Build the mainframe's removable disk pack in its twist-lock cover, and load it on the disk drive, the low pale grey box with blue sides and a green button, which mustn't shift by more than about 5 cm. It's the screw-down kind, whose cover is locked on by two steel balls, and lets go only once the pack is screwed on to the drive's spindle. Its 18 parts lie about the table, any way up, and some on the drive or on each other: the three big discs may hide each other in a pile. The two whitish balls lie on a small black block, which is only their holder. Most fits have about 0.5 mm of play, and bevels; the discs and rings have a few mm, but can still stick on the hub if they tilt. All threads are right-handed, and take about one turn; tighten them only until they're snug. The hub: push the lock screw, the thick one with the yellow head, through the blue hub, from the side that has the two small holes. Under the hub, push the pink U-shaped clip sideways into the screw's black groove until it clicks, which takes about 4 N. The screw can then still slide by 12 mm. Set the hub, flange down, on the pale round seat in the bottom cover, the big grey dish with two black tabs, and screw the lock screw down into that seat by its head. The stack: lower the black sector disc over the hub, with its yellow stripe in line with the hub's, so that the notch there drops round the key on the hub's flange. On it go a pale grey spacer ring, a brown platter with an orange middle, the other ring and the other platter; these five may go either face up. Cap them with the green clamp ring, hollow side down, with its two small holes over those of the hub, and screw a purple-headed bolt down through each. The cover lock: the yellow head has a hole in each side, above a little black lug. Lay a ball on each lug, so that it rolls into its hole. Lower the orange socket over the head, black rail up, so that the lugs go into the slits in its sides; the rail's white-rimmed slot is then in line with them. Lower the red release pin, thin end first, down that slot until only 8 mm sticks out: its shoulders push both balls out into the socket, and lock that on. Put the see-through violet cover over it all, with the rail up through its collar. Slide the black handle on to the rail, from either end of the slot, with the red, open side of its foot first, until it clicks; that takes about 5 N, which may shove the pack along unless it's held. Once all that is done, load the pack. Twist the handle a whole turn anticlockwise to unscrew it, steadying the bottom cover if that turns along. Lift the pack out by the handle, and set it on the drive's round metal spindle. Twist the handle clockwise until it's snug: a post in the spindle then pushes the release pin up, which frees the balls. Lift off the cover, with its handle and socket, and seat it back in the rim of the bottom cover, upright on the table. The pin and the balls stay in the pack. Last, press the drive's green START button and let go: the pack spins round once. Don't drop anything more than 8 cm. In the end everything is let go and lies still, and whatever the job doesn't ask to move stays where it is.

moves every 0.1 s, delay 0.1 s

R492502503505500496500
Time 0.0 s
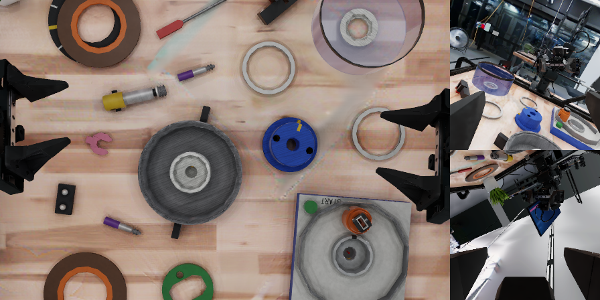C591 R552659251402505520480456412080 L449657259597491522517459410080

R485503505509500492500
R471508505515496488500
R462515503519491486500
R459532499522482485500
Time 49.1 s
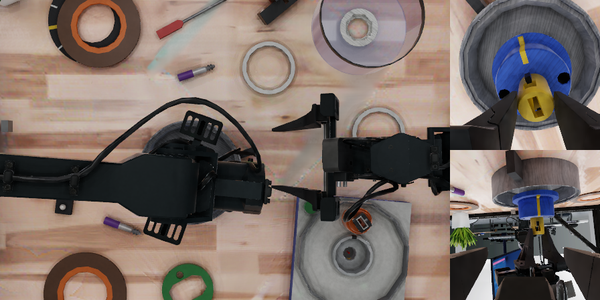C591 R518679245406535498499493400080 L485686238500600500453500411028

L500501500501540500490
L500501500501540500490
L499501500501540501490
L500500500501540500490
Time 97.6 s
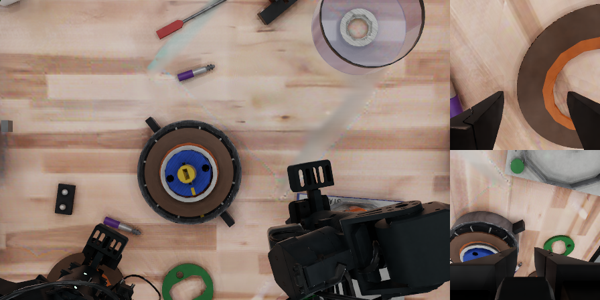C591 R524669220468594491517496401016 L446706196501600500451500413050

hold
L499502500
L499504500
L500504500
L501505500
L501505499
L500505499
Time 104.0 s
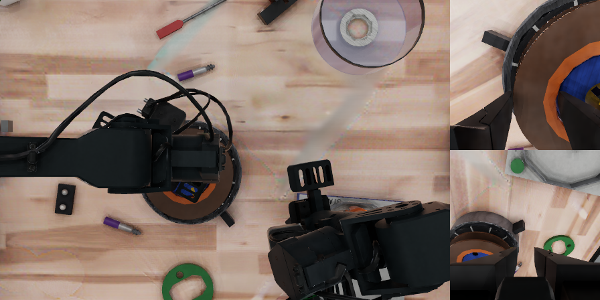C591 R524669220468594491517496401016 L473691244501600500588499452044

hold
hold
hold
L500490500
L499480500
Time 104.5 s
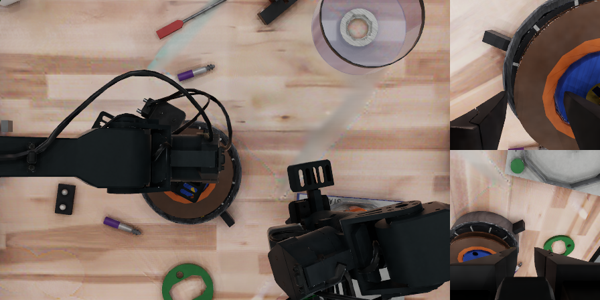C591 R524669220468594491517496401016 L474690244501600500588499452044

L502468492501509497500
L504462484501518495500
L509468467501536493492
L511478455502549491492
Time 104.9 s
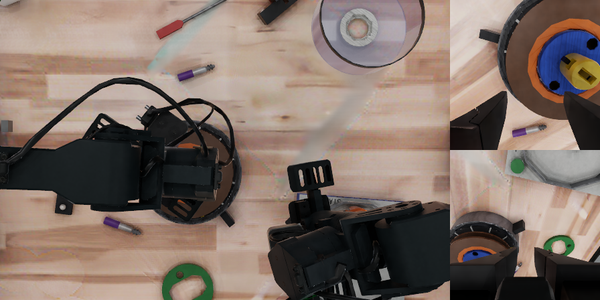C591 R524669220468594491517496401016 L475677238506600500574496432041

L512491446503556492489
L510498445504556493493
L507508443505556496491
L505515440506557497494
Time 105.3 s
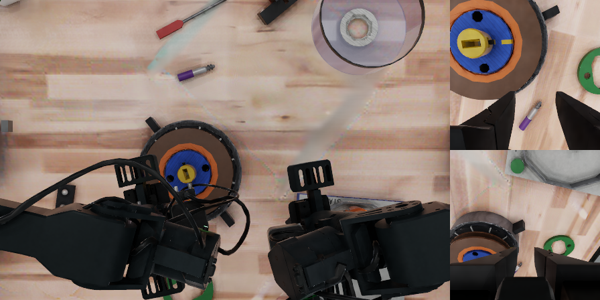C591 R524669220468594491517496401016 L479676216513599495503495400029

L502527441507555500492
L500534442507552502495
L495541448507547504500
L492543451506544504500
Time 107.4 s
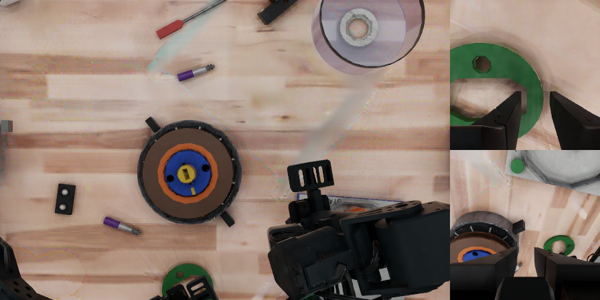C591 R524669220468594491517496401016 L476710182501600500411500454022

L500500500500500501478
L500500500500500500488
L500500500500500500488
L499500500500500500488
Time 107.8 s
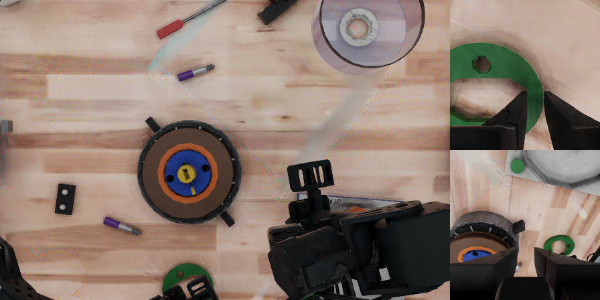C591 R524669220468594491517496401016 L476710182500600500411500454012

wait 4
R510494503 L500491500
R519487505 L500482500
R532481509 L501470502499498499490
R540478511 L501465505499496499490
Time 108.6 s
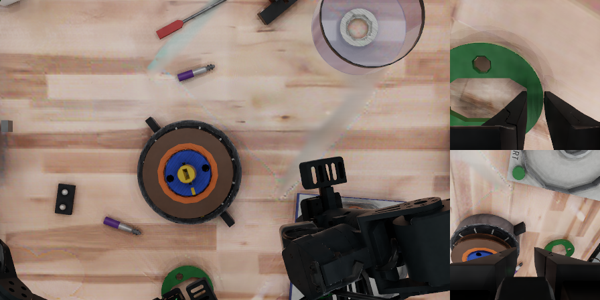C591 R531664222467594490517496401016 L476704182500600500411500454012

R546478513500500499500 L507455516497487497490
R548480514 L512450526496478495490
R542485512 L516449539494468494490
R534489510 L517453545493462494490
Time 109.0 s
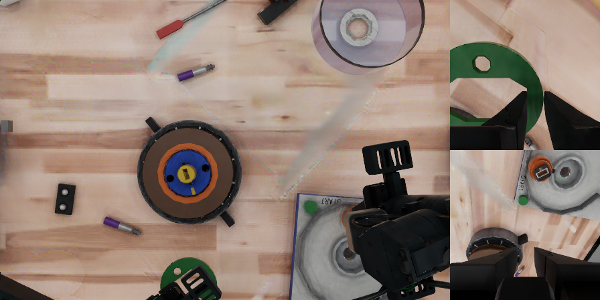C591 R549655227468594490517496401016 L480684191507600496427502431012

R518495505 L516461552494457497490
R506498501 L515467555494454500490
L513481560497450505490
L513492562498448509490
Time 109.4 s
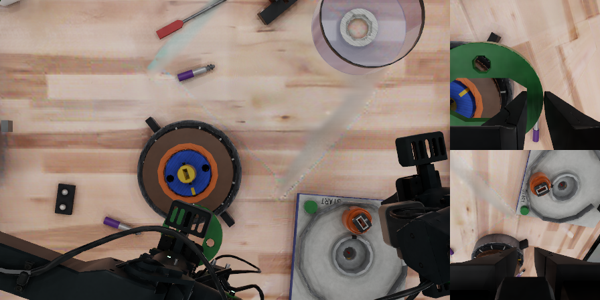C591 R553654228468594490517496402016 L487671213512599496483498401012

L508514550500458510490
L504531536501470510490
L501535516501486506490
L500529505500495502490
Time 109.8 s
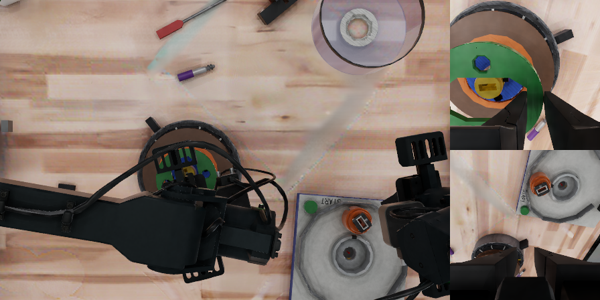C591 R553654228468594490517496401016 L488680229500600500530500404012

L501525499
L501524500
L500514500
L499505499
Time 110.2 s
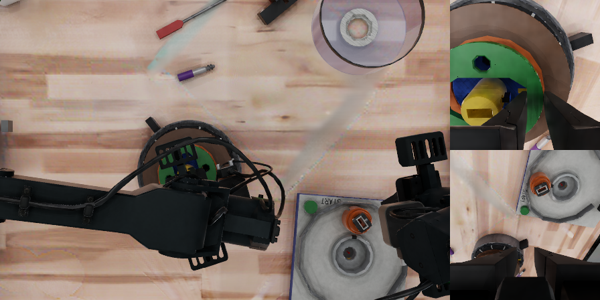C591 R553654228468594490517496402016 L489689229501600500529500404012

hold
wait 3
L500501499
L499502499
L500503500
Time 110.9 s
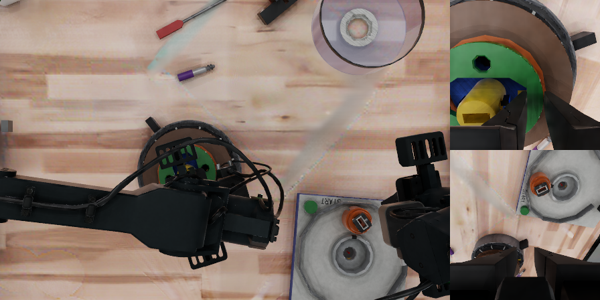C591 R553654228468594490517496402016 L488689228500600500529500404012

L500503500
L500503501
L500505500
L500505500
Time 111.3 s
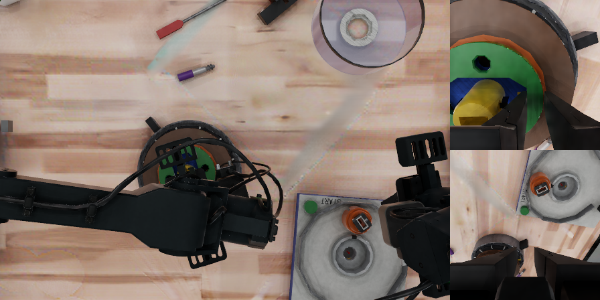C591 R553654228468594490517496402016 L488690228500600500529500404012

L500504500
L500503500
L500502500
L500502501
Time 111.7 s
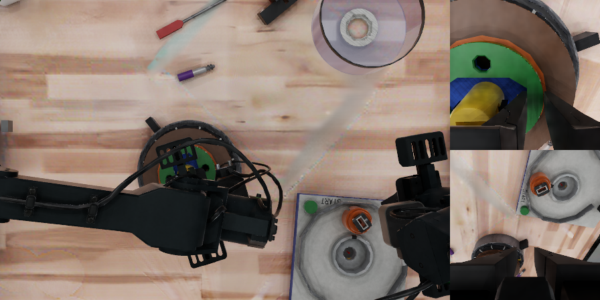C591 R553654228468594490517496402016 L488691228500600500529500404012

L500500500
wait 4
L501500501500500500514
L500500500500500499506
hold
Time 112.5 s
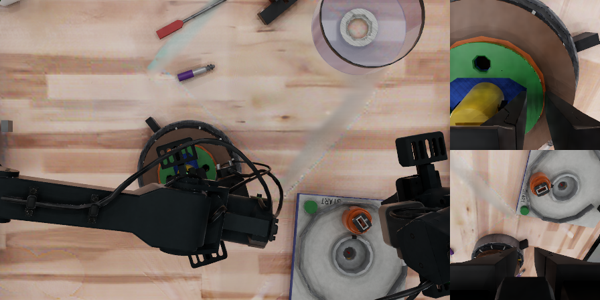C591 R553654228468594490517496402016 L488691228501600500529499404020

hold
hold
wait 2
L500491500
L500482500
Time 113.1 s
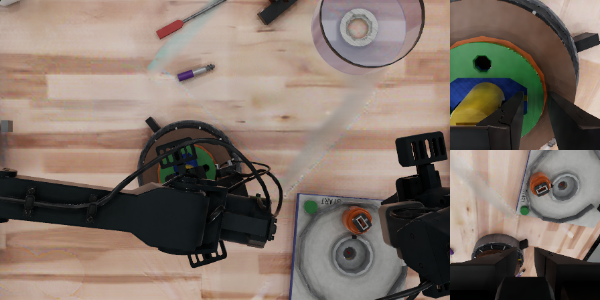C591 R553654228468594490517496402016 L489690228501600500529500404018

L500476500
L499475500
L502469511500500497500
L503464523499500495500
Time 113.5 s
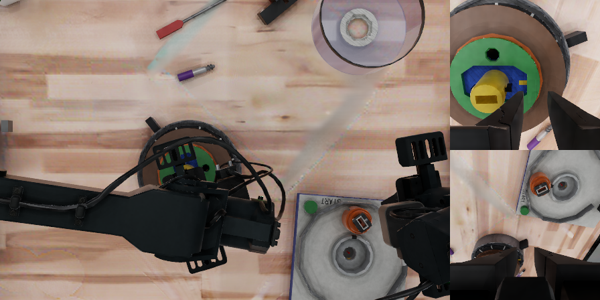C591 R553654228468594490517496402016 L488680229501600500529499404018

L507477544500499492505
L509493559501499490505
L508512566502499494507
L506521563502499497500
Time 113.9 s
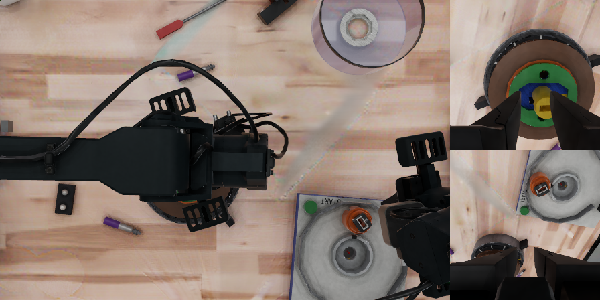C591 R553654228468594490517496402016 L491676251512599501530497405024

L503534557502499502506
L501543553501499505500
L498548547500499507500
L496549542499499507500
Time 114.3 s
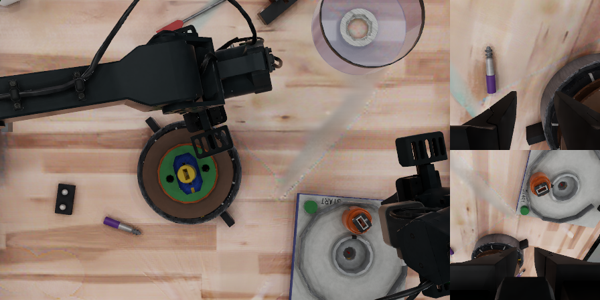C591 R553654228468594490517496402016 L491692272507600502531499405029

L495542532499499506500
L494534523499500505500
L497518512
L499505504
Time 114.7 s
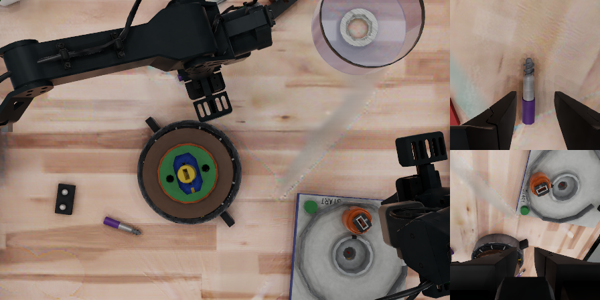C591 R553654228468594490517496402016 L489706282500600500532500405029

hold
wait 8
L500503500
L500505500501499500500
L500506500
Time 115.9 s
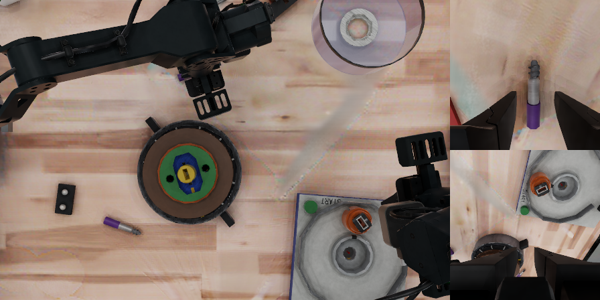C591 R553654228468594490517496402016 L489706282500600500532500405029

L499506501
L500506500501499500500
L499506500
L500506500501499501500
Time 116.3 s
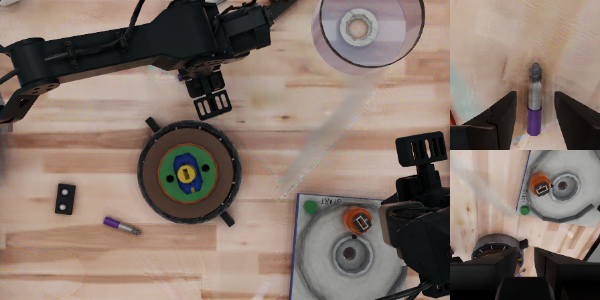C591 R553654228468594490517496402016 L489708282500600502533501406029

L500505500
L500505501502499500500
L500504500
L500504500
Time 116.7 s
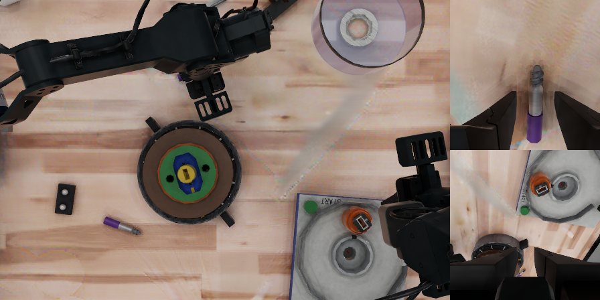C591 R553654228468594490517496402016 L489710282500600503534503406029

L499503500
L500505500501499501500
L499505500
L500500500500500500500
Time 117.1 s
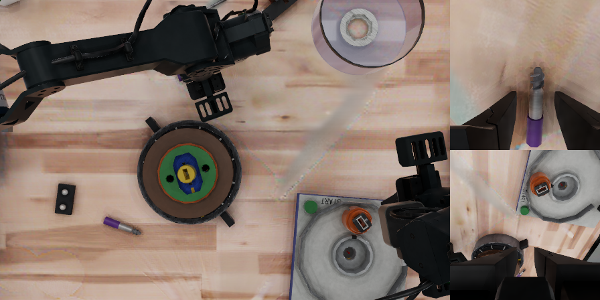C591 R553654228468594490517496402016 L489710282499600504535504406029

L500500500
hold
hold
L500500500501499500470
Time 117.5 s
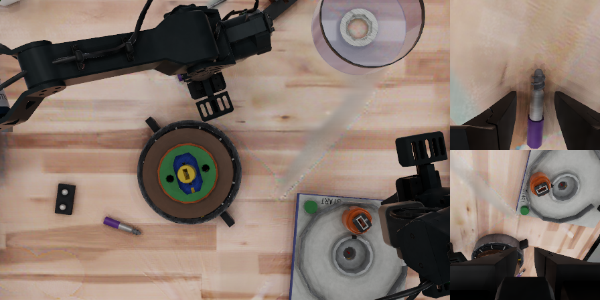C591 R553654228468594490517496402016 L489710282500600504535504406029

L500500500501499500470
L499501500500500500483
L499501499500500500491
L499500500500500500491
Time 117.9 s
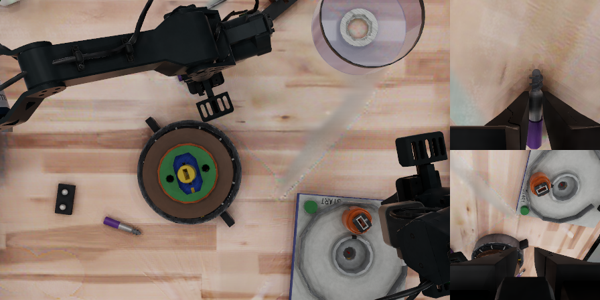C591 R553654228468594490517496402016 L489710282500600504535504406010

L500500500500500500491
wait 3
R488503504504501502500 L500490500
R476504507509503505500 L500481500
R460506512516506509507 L502468496498497498491
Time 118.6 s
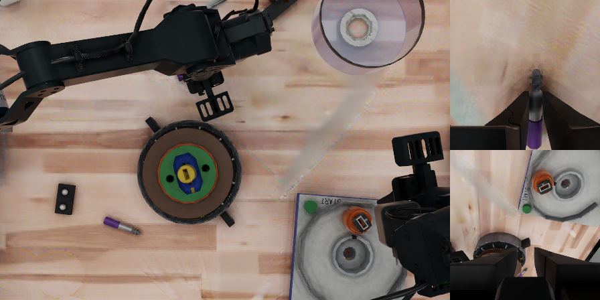C591 R549655229465594496515502401016 L489708282499600504535504406010

R450507514520509512507 L503461492496494496491
R442506515524512516510 L513458477486480488491
R438504515526513518507 L521459464476468481491
R441501511528514521506 L523461457467463483491
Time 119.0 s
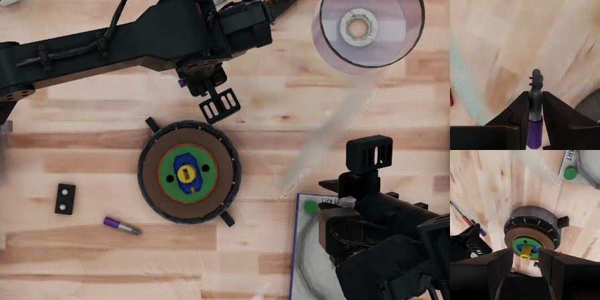C591 R526658235449580531499535406028 L493692274514598489557483420010

R445500508528516522500 L522462456463464486491
R460499502523514520500 L519461456459467493491
R472498501518512516500 L516461456455470498491
R487498499510506509500 L511464459454475506491
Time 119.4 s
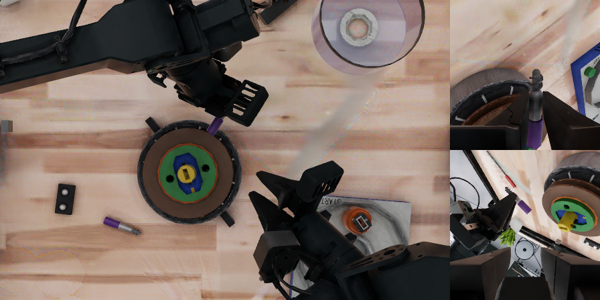C591 R509658237439548563471560425030 L501677256539579453580445476010

R496499500503502503500 L507470463454479511491
R500500500 L504477472461486512491
L502483479468491512491
L501491489484496507491
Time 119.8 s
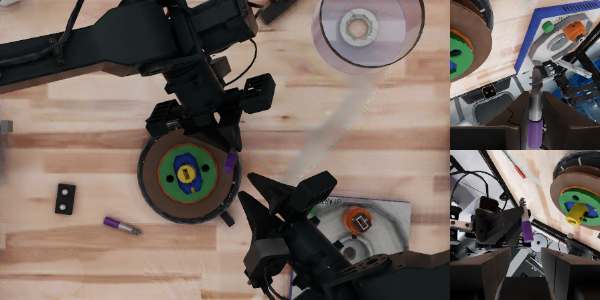C591 R508658237439545565468561428030 L504668244544552427588459523010

L500497496495499502491
hold
hold
hold
